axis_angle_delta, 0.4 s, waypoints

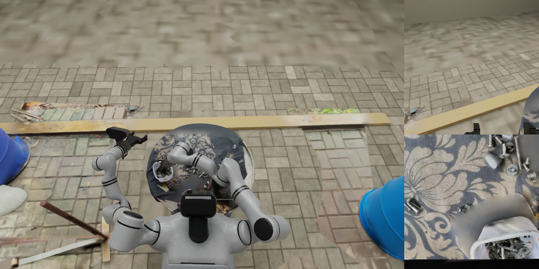R 368 206 53, 17 38 -91, -98 0 -18, 7. L 521 326 137, 77 -21 -60, -28 -96 -3, 66. Camera -156 -1 1227, 53 -1 -85, 0 -100 1

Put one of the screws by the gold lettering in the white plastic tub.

right position: -0.2 0.0 0.0; rotation: 0.79 0.61 -0.07 0.1; gripper: 2.1
